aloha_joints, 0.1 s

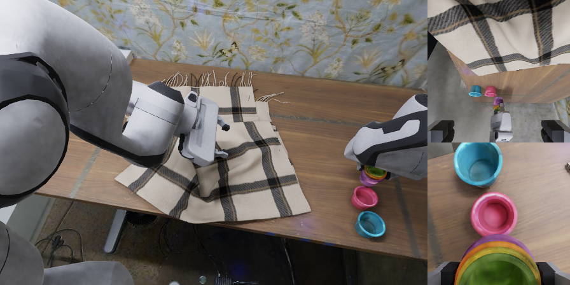R joints -33 17 15 -135 -12 151 -128, 487 -401 111, -1 -2 -100, 26 96 -2, 63. L joints 19 4 -30 -142 -81 126 3, 450 44 216, 7 -85 -53, 100 9 0, 78. Camera -6 -2 807, 60 10 -80, 17 -99 0
[0.334, 0.063, -0.525, -2.483, -1.413, 2.198, 0.055, 1.00, -0.584, 0.303, 0.263, -2.360, -0.215, 2.640, -2.229, 0.81]

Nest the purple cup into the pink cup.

[0.334, 0.063, -0.525, -2.483, -1.413, 2.198, 0.055, 1.00, -0.639, 0.204, 0.303, -2.477, -0.127, 2.666, -2.324, 0.76]
